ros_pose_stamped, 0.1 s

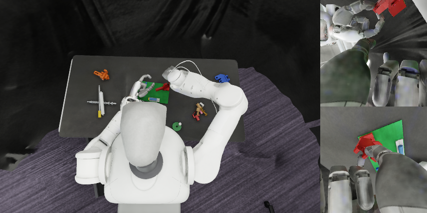R 501 -129 113, 2 -20 -98, -93 -36 6, 10, tips -34 -89 192, -33 -105 191, -17 -77 100, 3 -78 93, 23 -84 83. L 503 -15 129, 40 -91 -4, 91 41 -4, 34, tips -46 73 199, -44 116 198, -20 75 101, 1 77 96, 18 80 85. Camera -9 -42 1240, 30 -2 -95, -2 -100 1
right_pose: {position: {x: 0.5011, y: -0.1288, z: 0.1134}, orientation: {x: 0.821, y: -0.562, z: 0.065, w: 0.078}}
right_gripper: {position: 0.0098}
right_thumb: {thumb_x: -0.0343, thumb_y: -0.0892, thumb_z: 0.1918}
right_index: {index_x: -0.0333, index_y: -0.1051, index_z: 0.1912}
right_middle: {middle_x: -0.0172, middle_y: -0.0773, middle_z: 0.0998}
right_ring: {ring_x: 0.0027, ring_y: -0.0784, ring_z: 0.0932}
right_little: {little_x: 0.0226, little_y: -0.0837, little_z: 0.0834}
left_pose: {position: {x: 0.5027, y: -0.0150, z: 0.1290}, orientation: {x: 0.383, y: 0.613, z: -0.388, w: 0.573}}
left_gripper: {position: 0.0338}
left_thumb: {thumb_x: -0.0459, thumb_y: 0.0735, thumb_z: 0.1985}
left_index: {index_x: -0.0438, index_y: 0.1157, index_z: 0.1985}
left_middle: {middle_x: -0.0196, middle_y: 0.0749, middle_z: 0.1006}
left_ring: {ring_x: 0.0008, ring_y: 0.0770, ring_z: 0.0957}
left_little: {little_x: 0.0180, little_y: 0.0804, little_z: 0.0853}

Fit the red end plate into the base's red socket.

right_pose: {position: {x: 0.5044, y: -0.1300, z: 0.1116}, orientation: {x: 0.822, y: -0.559, z: 0.074, w: 0.077}}
right_gripper: {position: 0.0000}
right_thumb: {thumb_x: -0.0344, thumb_y: -0.0891, thumb_z: 0.1919}
right_index: {index_x: -0.0332, index_y: -0.1051, index_z: 0.1911}
left_gripper: {position: 0.0364}
left_thumb: {thumb_x: -0.0457, thumb_y: 0.0738, thumb_z: 0.1984}
left_index: {index_x: -0.0436, index_y: 0.1152, index_z: 0.1983}
